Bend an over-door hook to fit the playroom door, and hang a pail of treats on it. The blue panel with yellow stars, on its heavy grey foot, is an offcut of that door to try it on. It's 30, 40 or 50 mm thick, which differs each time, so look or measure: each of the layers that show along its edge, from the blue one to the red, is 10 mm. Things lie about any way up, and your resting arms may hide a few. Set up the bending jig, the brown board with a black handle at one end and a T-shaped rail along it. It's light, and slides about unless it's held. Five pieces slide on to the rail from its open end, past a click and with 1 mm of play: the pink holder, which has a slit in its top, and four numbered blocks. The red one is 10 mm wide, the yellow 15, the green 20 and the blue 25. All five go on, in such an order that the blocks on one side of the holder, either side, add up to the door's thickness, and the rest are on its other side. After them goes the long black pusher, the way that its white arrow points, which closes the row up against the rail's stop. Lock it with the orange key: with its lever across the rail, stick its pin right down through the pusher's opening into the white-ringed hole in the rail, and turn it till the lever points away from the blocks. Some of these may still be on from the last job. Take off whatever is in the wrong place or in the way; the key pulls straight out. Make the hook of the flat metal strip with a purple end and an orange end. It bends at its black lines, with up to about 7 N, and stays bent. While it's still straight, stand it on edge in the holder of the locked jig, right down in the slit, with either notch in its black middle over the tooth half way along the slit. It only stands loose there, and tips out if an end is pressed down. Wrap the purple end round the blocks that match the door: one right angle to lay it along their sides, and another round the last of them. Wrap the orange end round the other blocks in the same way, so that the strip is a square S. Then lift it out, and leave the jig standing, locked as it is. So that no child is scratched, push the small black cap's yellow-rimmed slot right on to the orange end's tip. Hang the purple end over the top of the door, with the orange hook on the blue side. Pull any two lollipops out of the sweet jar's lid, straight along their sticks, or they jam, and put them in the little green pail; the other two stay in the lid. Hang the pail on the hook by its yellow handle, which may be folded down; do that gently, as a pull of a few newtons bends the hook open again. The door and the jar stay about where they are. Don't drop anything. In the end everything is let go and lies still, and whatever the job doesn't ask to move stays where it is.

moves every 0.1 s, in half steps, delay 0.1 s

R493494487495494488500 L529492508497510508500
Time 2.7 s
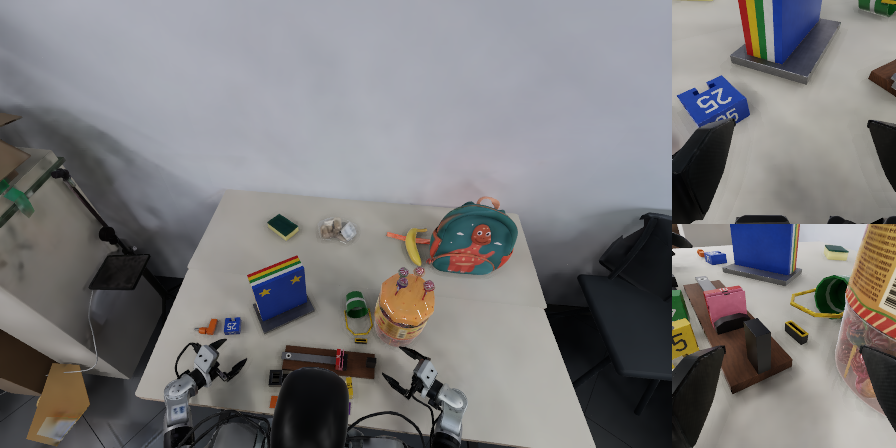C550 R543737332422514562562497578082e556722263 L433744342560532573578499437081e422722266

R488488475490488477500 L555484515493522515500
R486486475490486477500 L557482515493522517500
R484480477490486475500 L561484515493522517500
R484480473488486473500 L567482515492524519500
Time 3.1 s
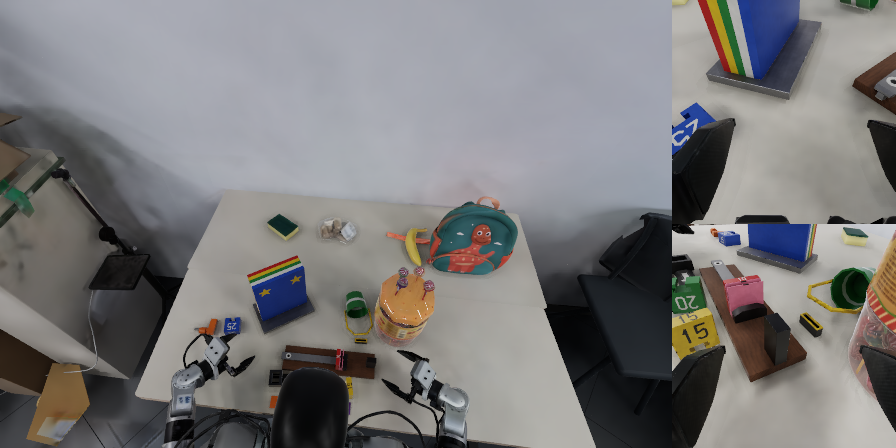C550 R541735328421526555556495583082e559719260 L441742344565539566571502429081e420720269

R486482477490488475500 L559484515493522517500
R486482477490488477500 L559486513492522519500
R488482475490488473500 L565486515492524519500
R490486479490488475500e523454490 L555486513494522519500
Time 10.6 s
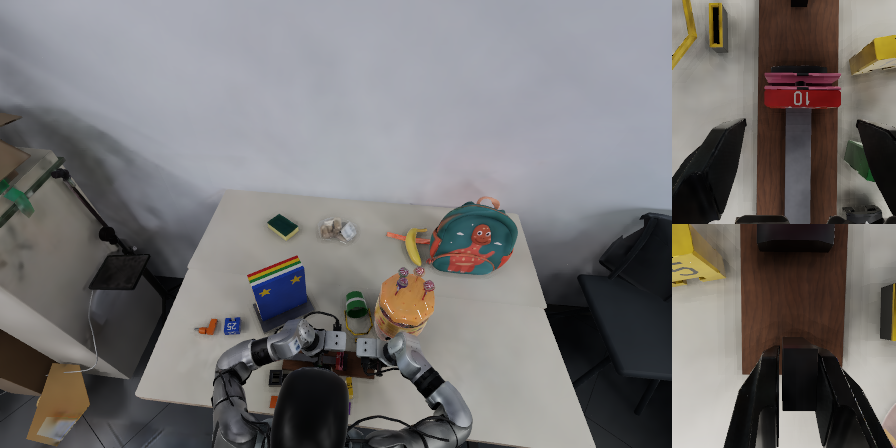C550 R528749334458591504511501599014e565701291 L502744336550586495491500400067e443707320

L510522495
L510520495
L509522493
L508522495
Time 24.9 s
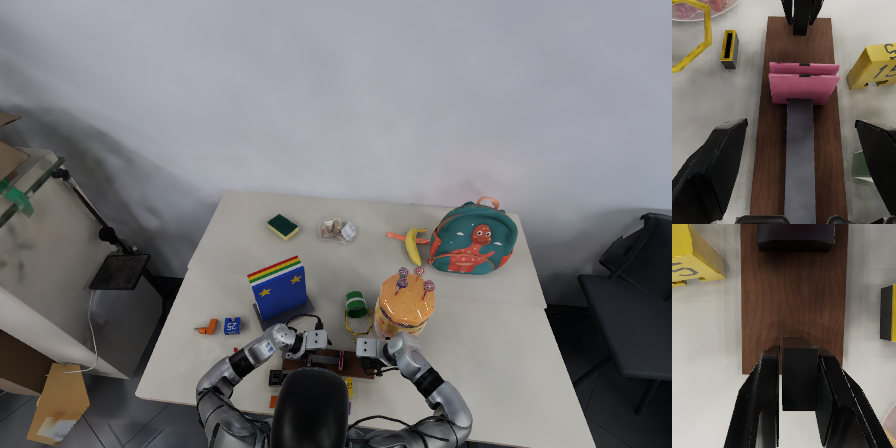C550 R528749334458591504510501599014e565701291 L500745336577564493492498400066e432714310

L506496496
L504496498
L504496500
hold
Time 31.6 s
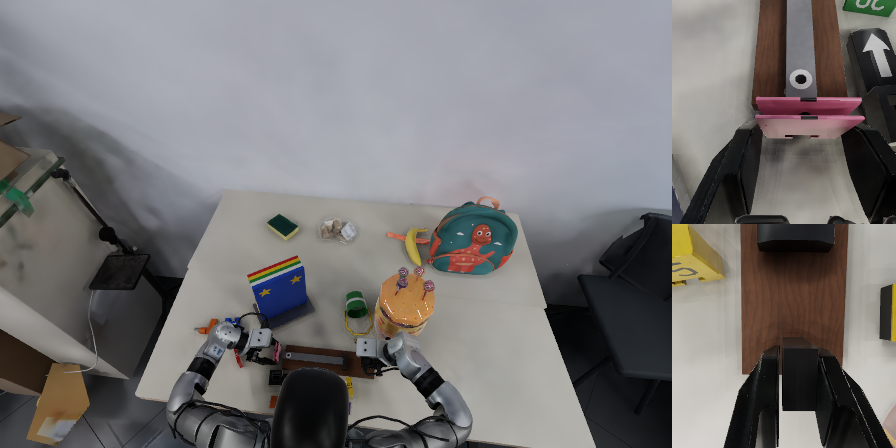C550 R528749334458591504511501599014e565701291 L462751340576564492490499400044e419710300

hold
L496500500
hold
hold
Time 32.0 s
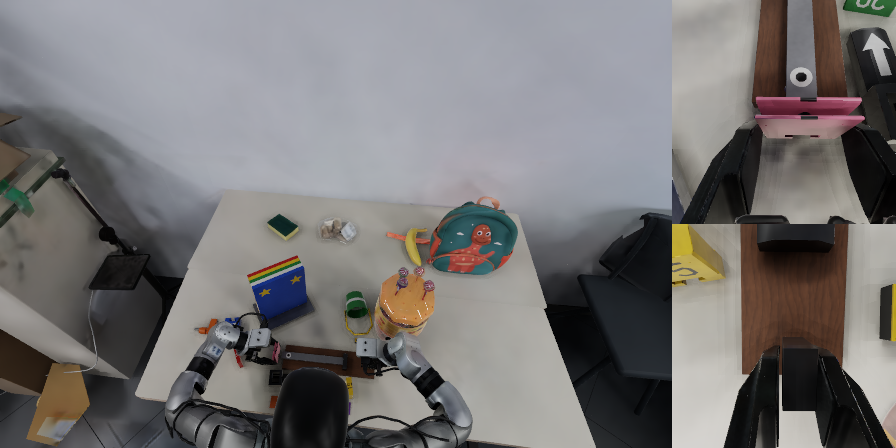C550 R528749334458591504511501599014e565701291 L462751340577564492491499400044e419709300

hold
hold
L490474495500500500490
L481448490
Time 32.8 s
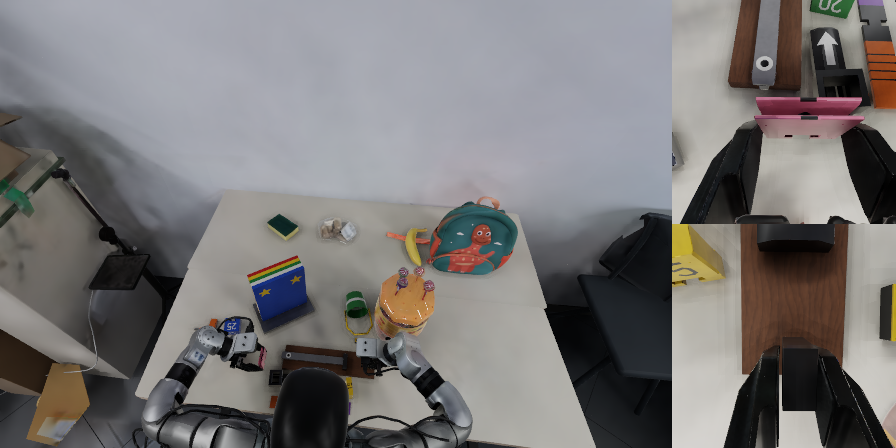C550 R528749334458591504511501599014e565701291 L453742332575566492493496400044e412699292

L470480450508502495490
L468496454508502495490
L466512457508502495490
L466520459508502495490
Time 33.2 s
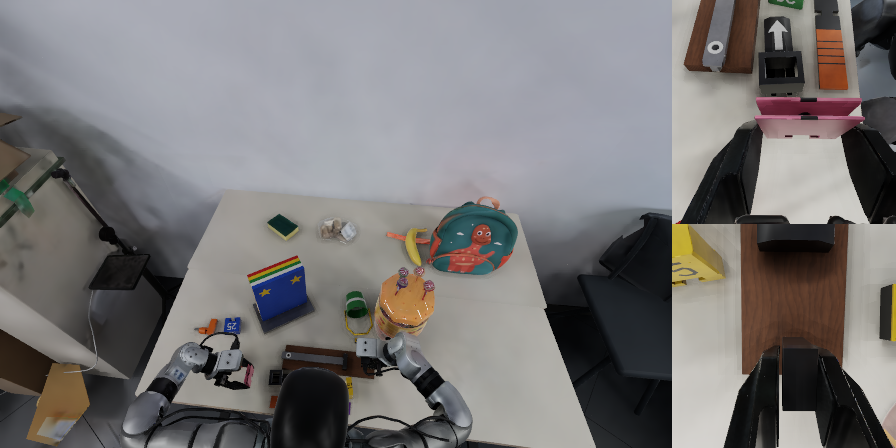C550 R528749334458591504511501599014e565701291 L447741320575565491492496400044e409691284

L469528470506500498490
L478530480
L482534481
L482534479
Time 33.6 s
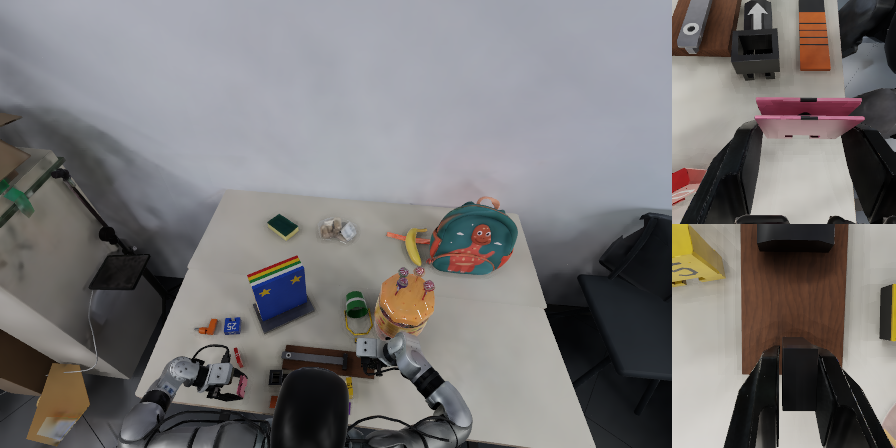C550 R528749334458591504511501599014e565701291 L443745316577563494492500400044e408693281

L484528481
L489526487
L493522491
L495524492
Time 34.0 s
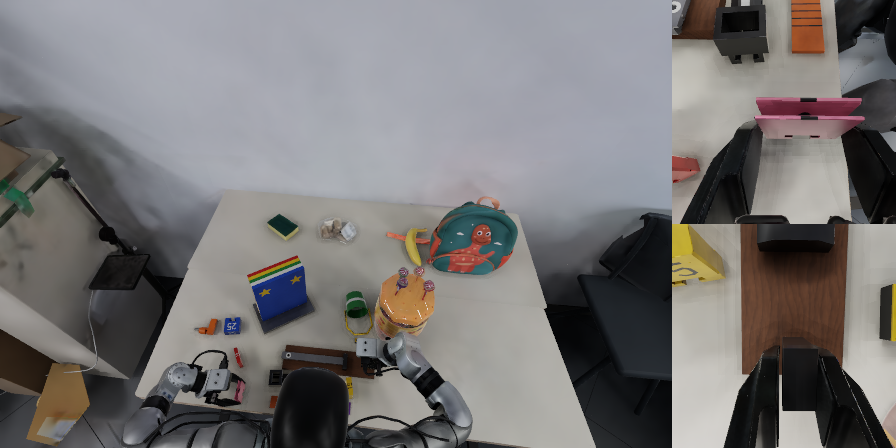C550 R528749334458591504511501599014e565701291 L441749314577563494492500400044e409696280

L495524492
L495524492
L495518492
L495512490
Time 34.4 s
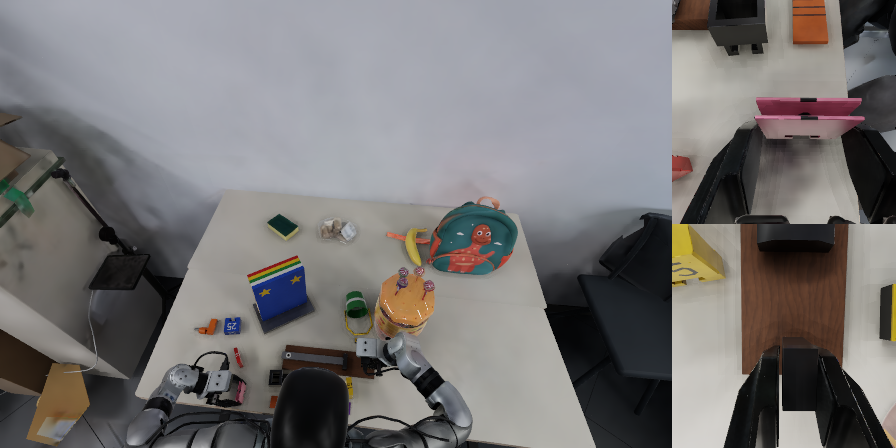C550 R528749334458591504511501599014e565701291 L441752314577563494492501400044e409699280

L495508492
L497506492
L497506492
L497506492
L498506494
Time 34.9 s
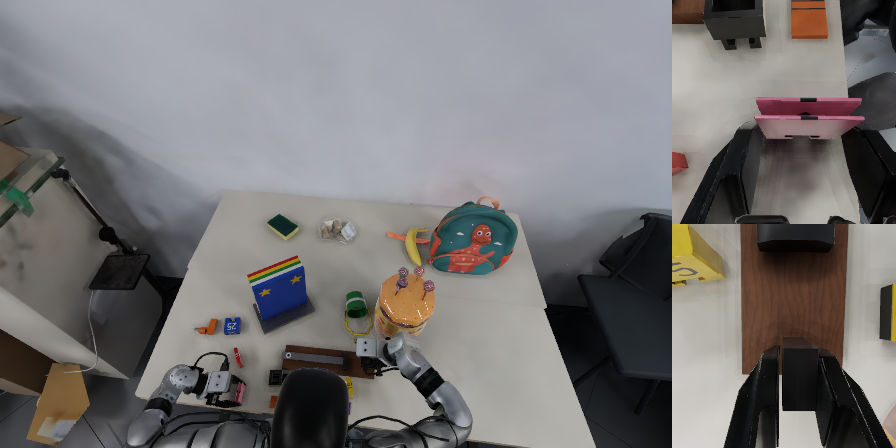C550 R528749334458591504511501599014e565701291 L441753314577564494492500400044e409699280

L498504496
hold
hold
hold
L500500498500502500516
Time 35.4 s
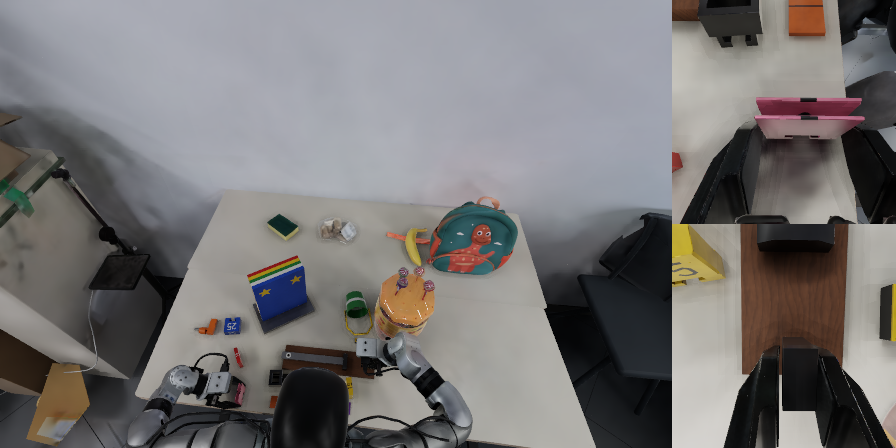C550 R528749334458591504511501599014e565701291 L441753313577564493492500400044e409700280

L500500498500502500516
L500500500500500500511
hold
hold
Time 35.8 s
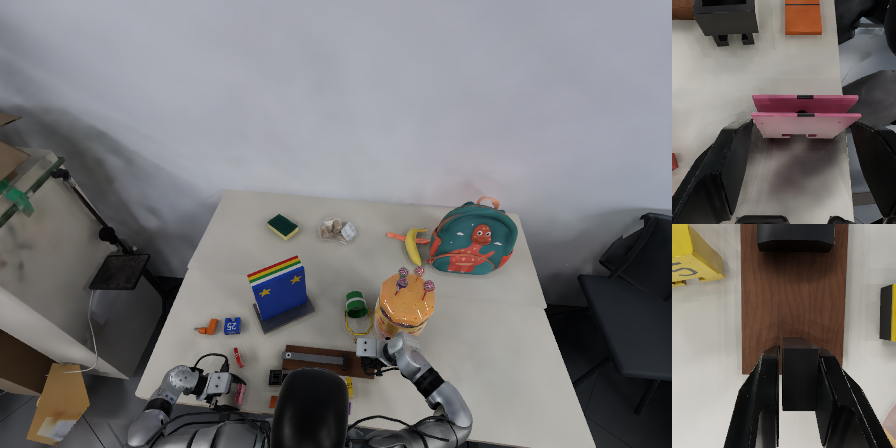C550 R528749334458591504511501599014e565701291 L440754313576564493491499400058e409699280

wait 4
L478478506
L457456510500498500500
L455426536499484506500
L467412559497472510500
L482430572497464512500
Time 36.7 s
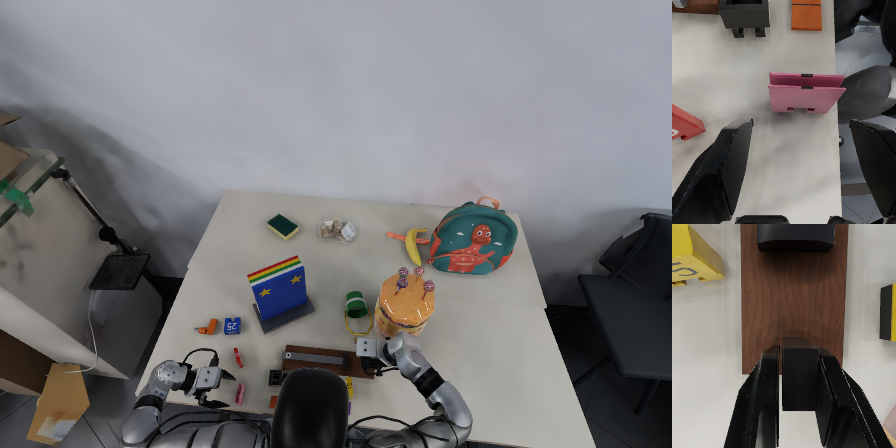C550 R528749334458591504511501599014e565701291 L432744316572569495498495400058e409692281

L492456577501458510500
L490486571503456510500
L489500561503460510500
L491504543502470506500
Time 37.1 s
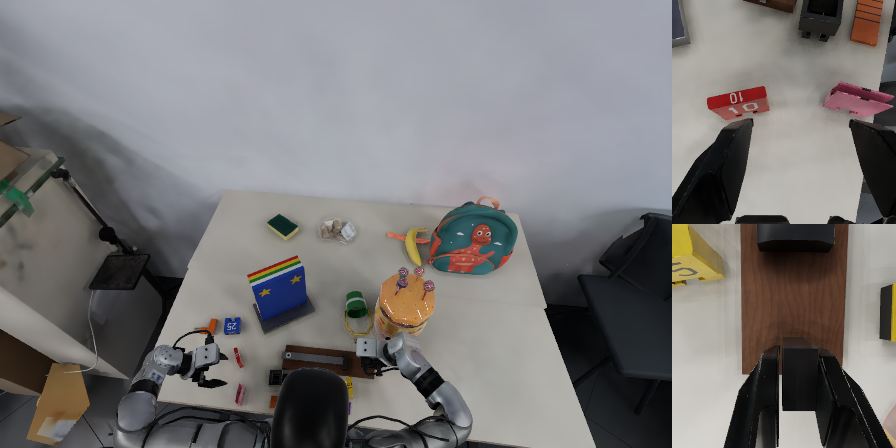C550 R528749334458591504511501599014e565701291 L430740327567573510520495402058e409683284

L492512529500478506508
L494516523500484506508
L496520518502486504505
L495520512500488504500
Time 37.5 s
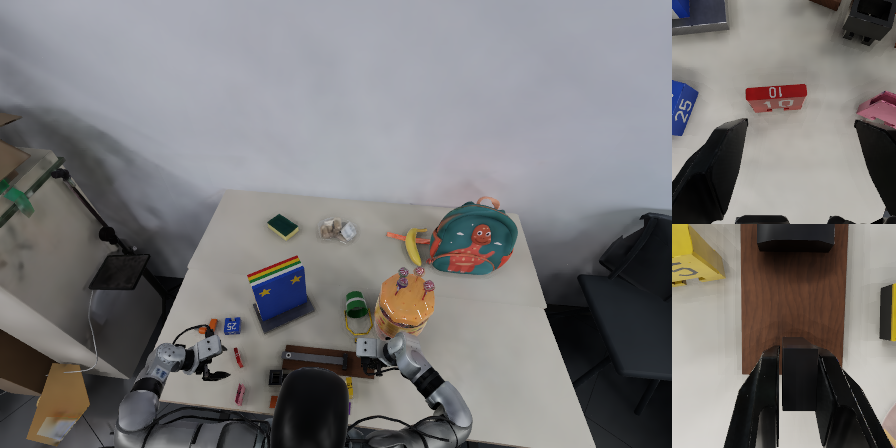C550 R528749334458591504511501599014e565701291 L429742332563575521534497406066e409684284

L495516510500490504500
L497514512500492504500
L497514512500492504500
L497514510500492504500
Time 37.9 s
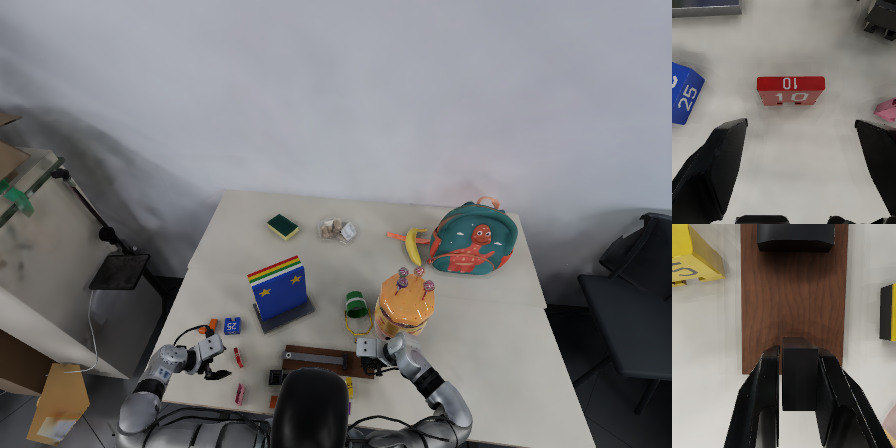C550 R528749334458591504511501599014e565701291 L429745334560576524540498408066e409686284

L497508506500494504500
L498502504
L500498504
hold
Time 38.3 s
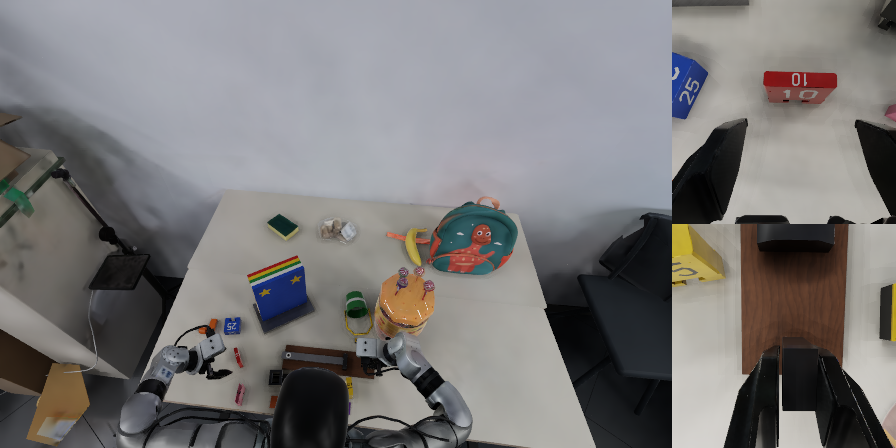C550 R528749334458591504511501599014e565701291 L428746335558577526543498410066e409688284

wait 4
L511510507
L519520510502502500500
L523530508
L512526497
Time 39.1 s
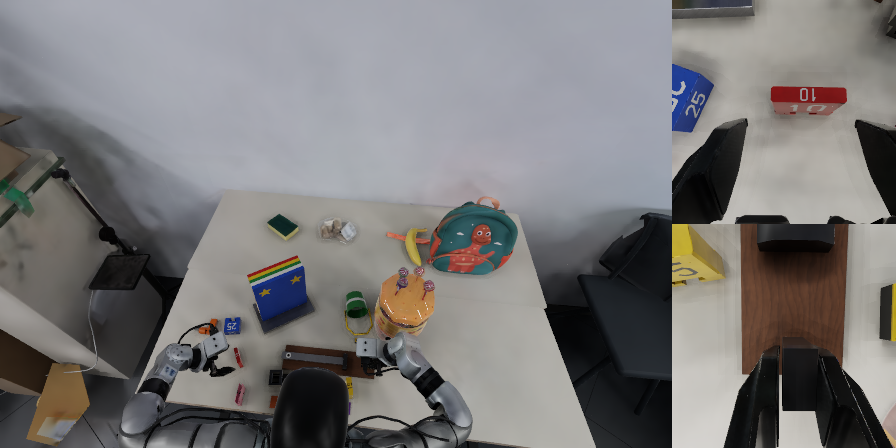C550 R528749334458591504511501599014e565701291 L431748337559576527542500409066e409690284

L510522497
L512518499498502500500
L514518503
L512518501
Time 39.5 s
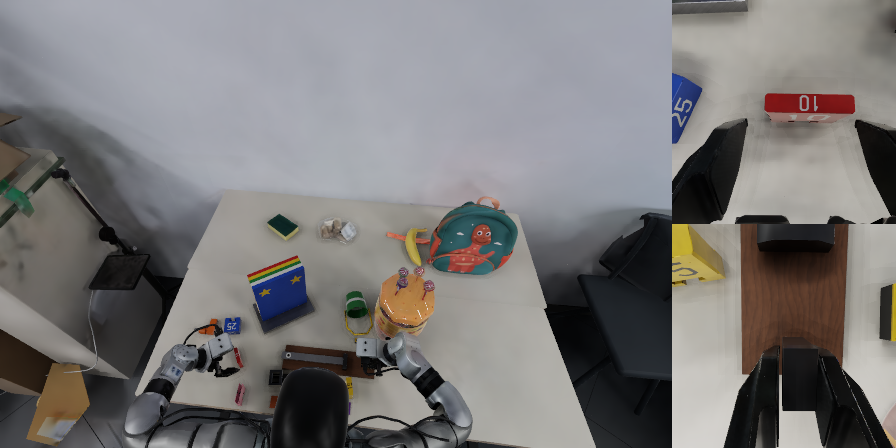C550 R528749334458591504511501599014e565701291 L433750337559577526541500409066e409693285

L512518501
L510518501500502498500
L510514501
L506510500
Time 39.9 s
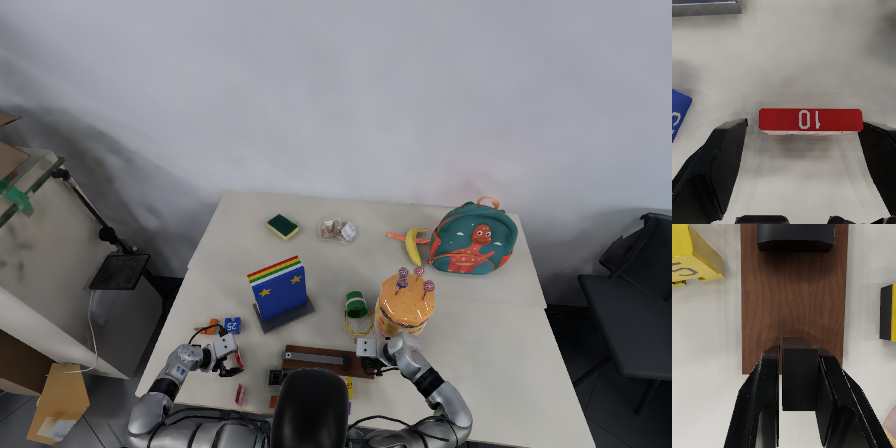C550 R528749334458591504511501599014e565701291 L435753338559576526540500409066e409695286

L502504498
hold
hold
L502502498500500500460
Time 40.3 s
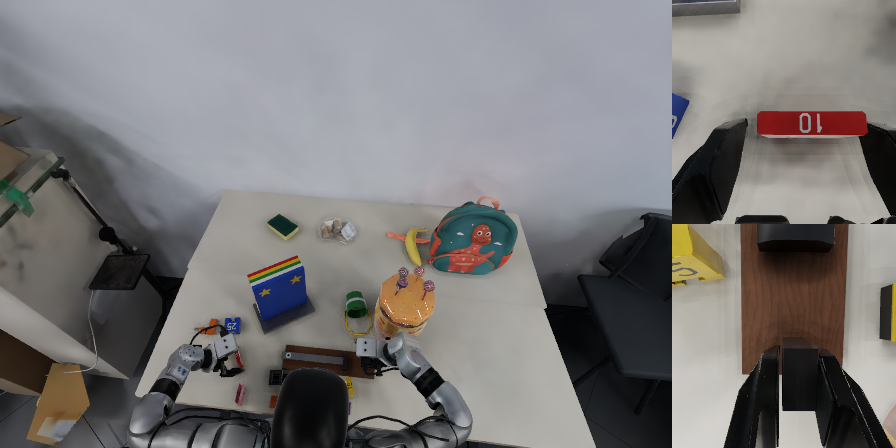C550 R528749334458591504511501599014e565701291 L435754338559576526540500408066e409696286

L502502498500500500460
L502502498500500500460
L500502498498500500460
L500502498498500500460
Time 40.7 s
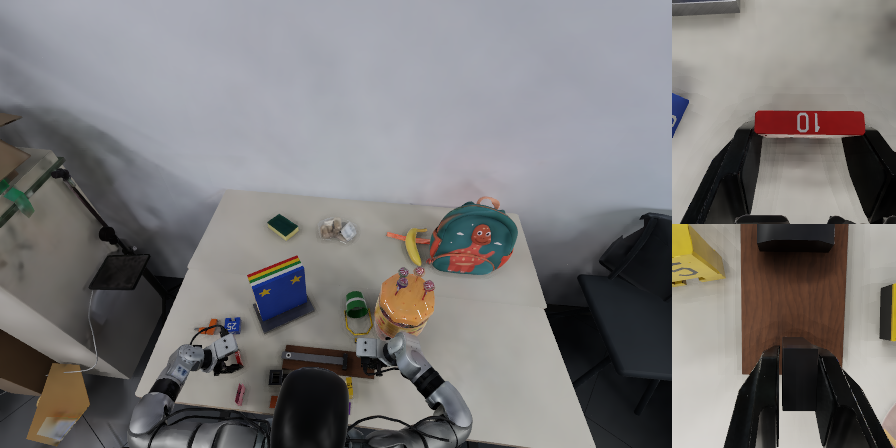C550 R528749334458591504511501599014e565701291 L435754338559576526540500408044e409696286

L500502498498500500460
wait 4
L504472500500502500490
L510444501500506500490
L541450507502522498490
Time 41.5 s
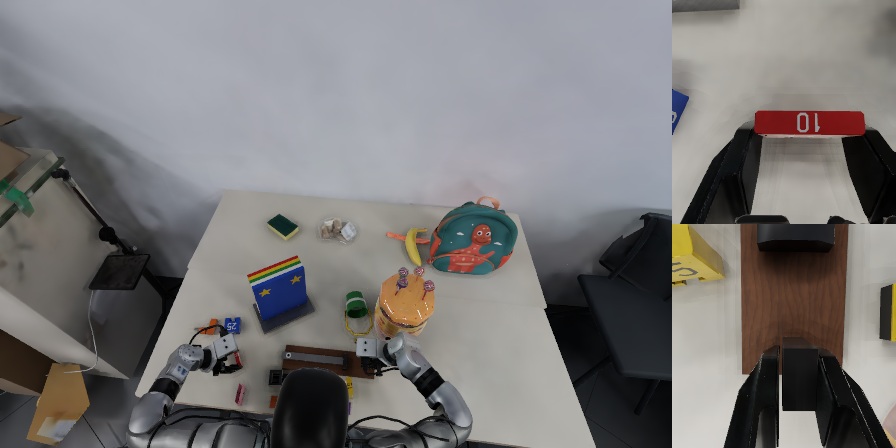C550 R528749334458591504511501599014e565701291 L434752337558578524540499408044e410696286

L569472514505536494490
L579502510502546496490
L570516498498548502490
L542514497498530504490
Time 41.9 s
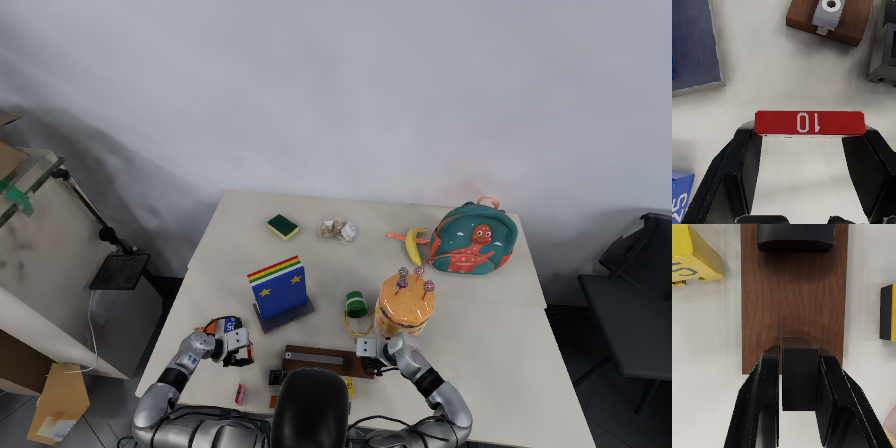C550 R528749334458591504511501599014e565701291 L446747340565575513520500402044e411697290

L534512497498526504490
L536506501500526502490
L545504506502528500490
L528504502502520502490
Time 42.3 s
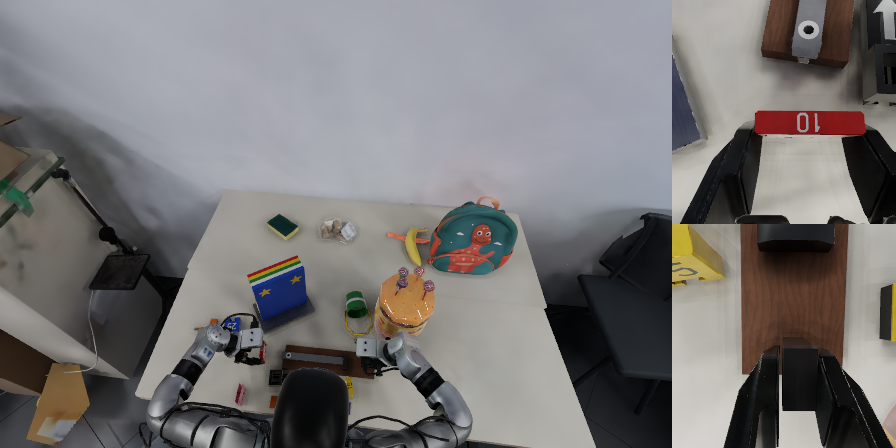C550 R528749334458591504511501599014e565701291 L454749340566576501503499400044e414702296

L524502500502514500490
L522500502502510500490
L524498504504508500490
L522498504504506500490
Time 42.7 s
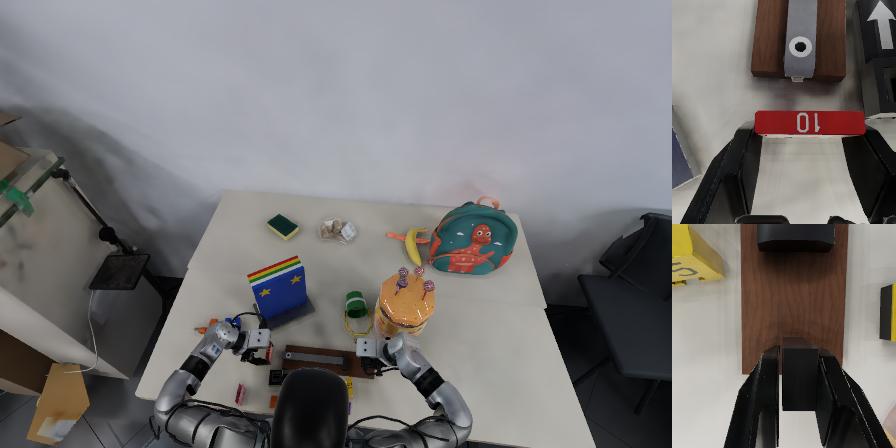C550 R528749334458591504511501599014e565701291 L458751340565576495495498400044e416704299

L522496502504506500490
L526494504504508498490
L524494504504508498490
L518494503504506498490
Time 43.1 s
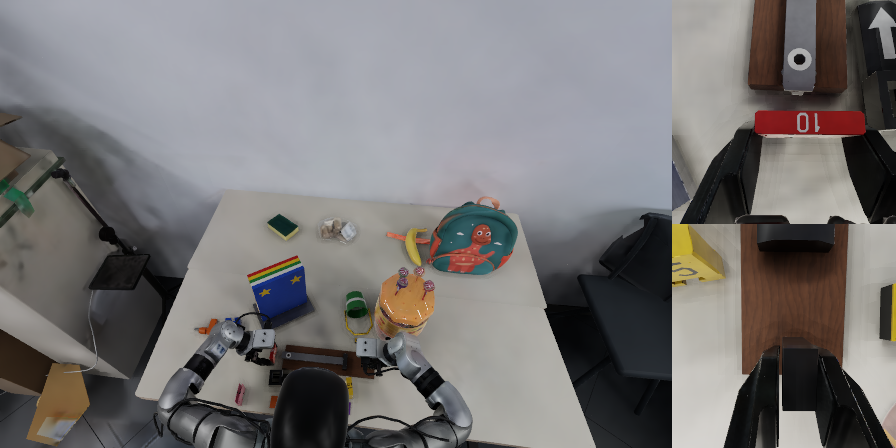C550 R528749334458591504511501599014e565701291 L460751340564576494493498400044e417705300

L510494503
L508492503
L508492503
L508492503
L508492503
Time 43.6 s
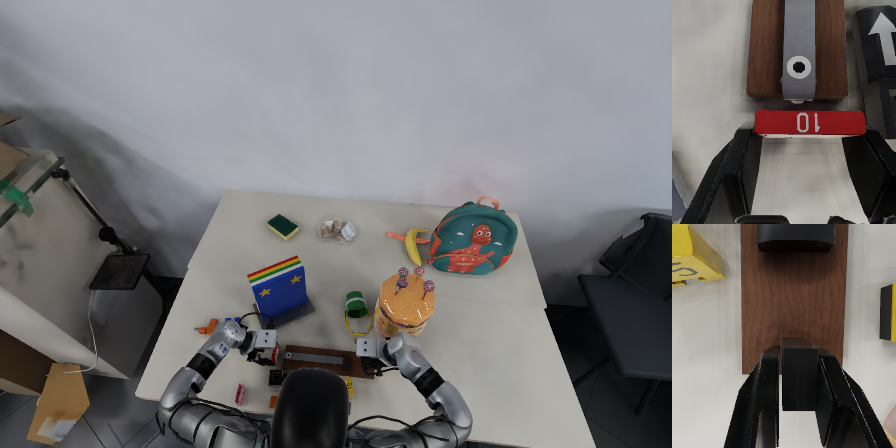C550 R528749334458591504511501599014e565701291 L461752340564576493492498400044e417705300

L506492505
L504494504
L502496502
hold
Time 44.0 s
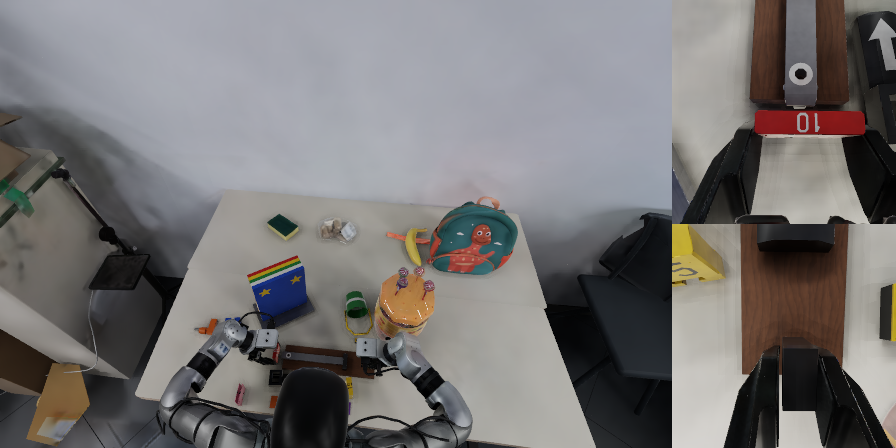C550 R528749334458591504511501599014e565701291 L462751340565576493491499400044e417705301

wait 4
L504500500
L508500499
L512500499
L512498499
L512500499500502502490
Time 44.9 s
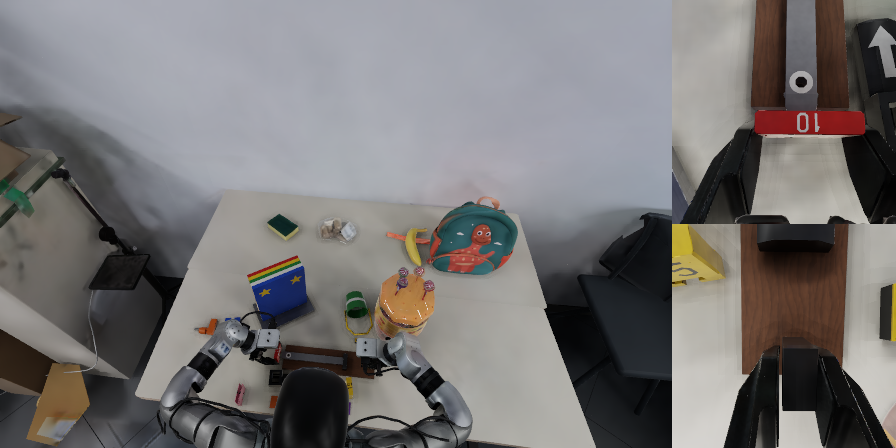C550 R528749334458591504511501599014e565701291 L463750340565576494491500400044e418705301

L512500499
L510502499
L506502498
L504500498
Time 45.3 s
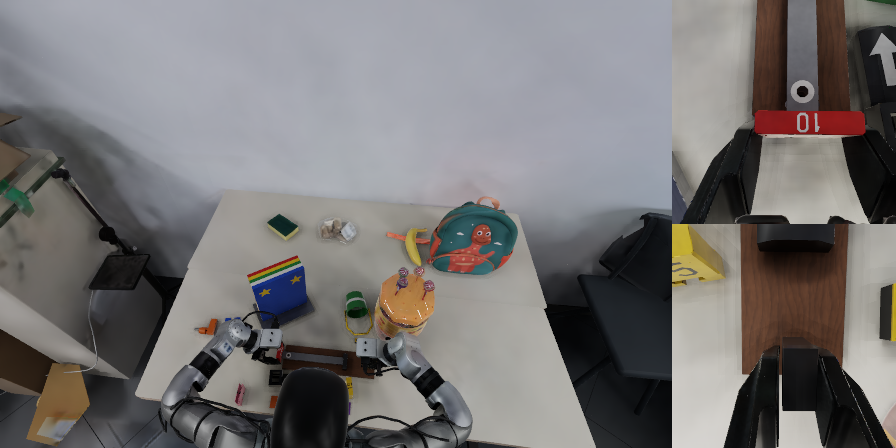C550 R528749334458591504511501599014e565701291 L465750340564576494490500400044e418705301

hold
hold
L508498499
L512498499
L520496496502502496505
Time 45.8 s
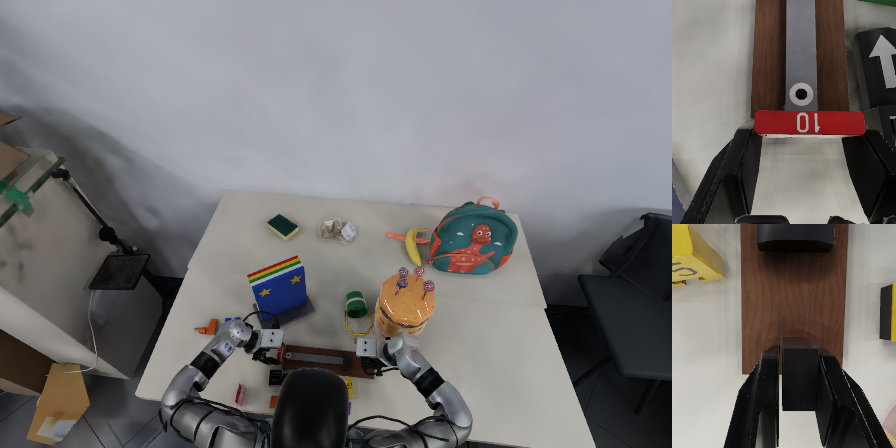C550 R528749334458591504511501599014e565701291 L465750340564577493490499400044e418705302

L526494496501504494500
L540494495501504494500
L550496494
L573496490
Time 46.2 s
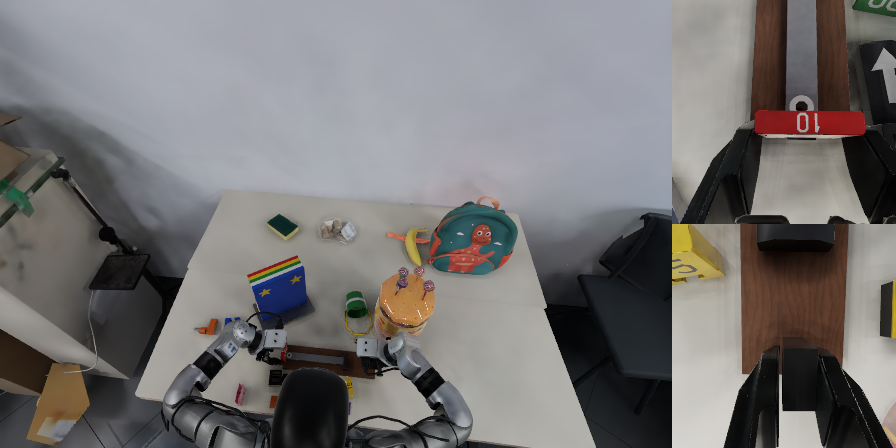C550 R529749334459591504511501599014e565701291 L469750340565576494490500400044e419706302

L581498489
L564500493
L564502493500500502500
L570504492
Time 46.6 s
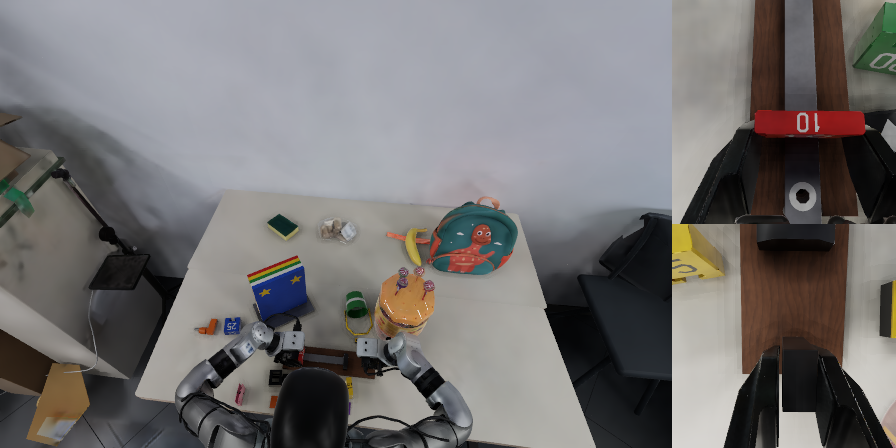C550 R529749334459591504511501599014e565701291 L481750338566575493489500401044e424709306

L561504491
L559504491500498504500
L560504493
L562504493
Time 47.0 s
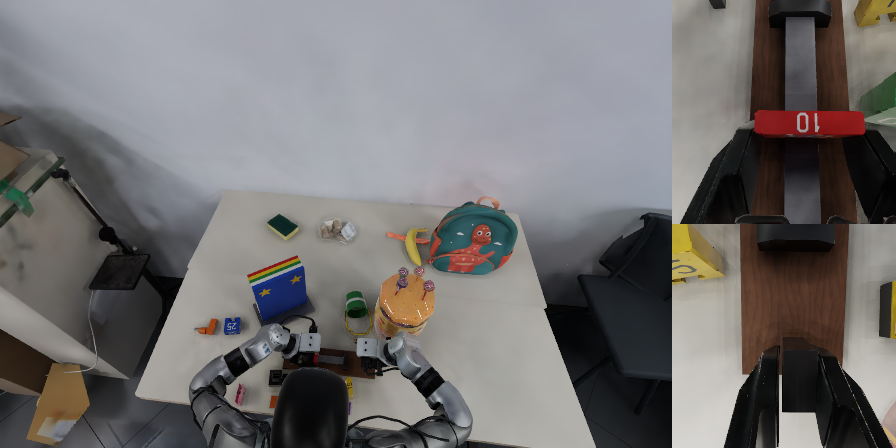C550 R529749334459591504511501599014e565701291 L493750337565575493490500401044e430712310

L550504494
L540504495
L532504497
L526504498
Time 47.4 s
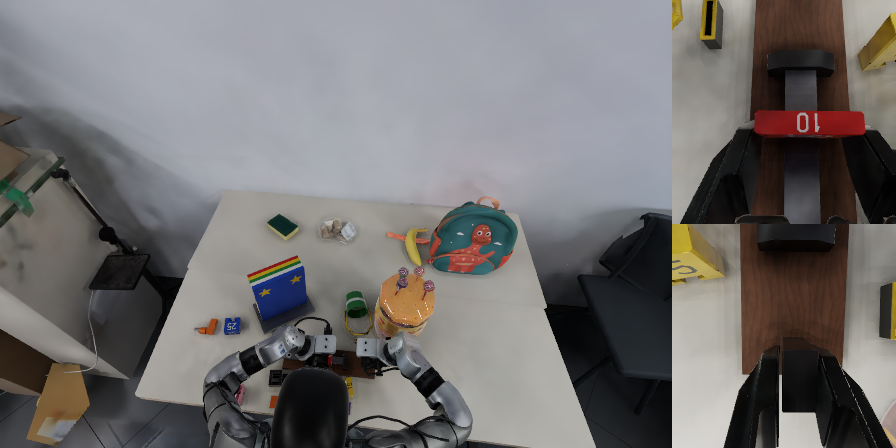C550 R529749334459591504511501599014e565701291 L502750336565576494490500400044e436713313

L522504498
L518504499
L518504499
L518504499
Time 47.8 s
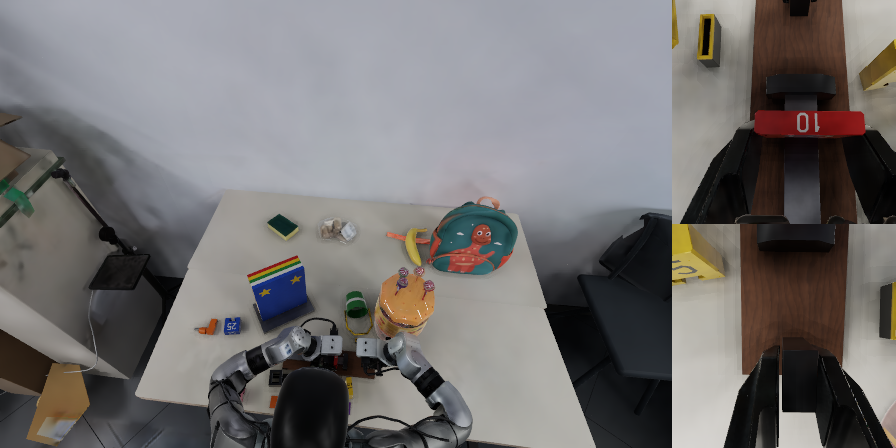C550 R528749334459591504511501599014e565701291 L506750336565576494490500401044e440714315

L514504499
L506502500
L502498500
hold
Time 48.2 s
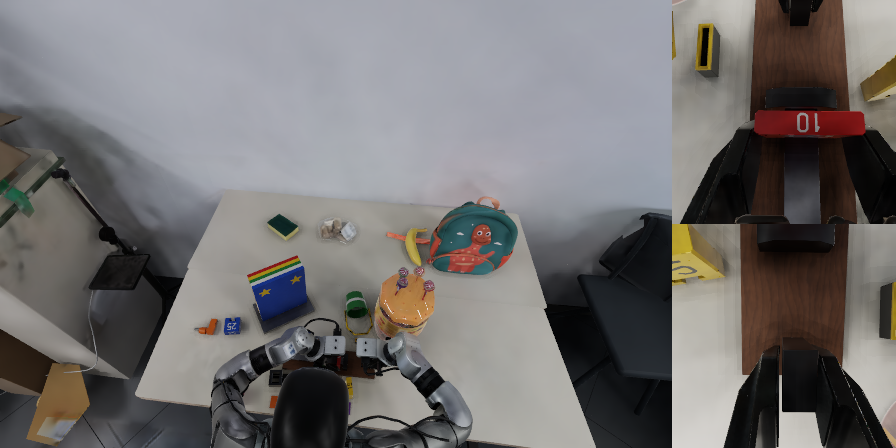C550 R528749334459591504511501599014e565701291 L507751336565576494490500400044e441714315

hold
hold
hold
hold
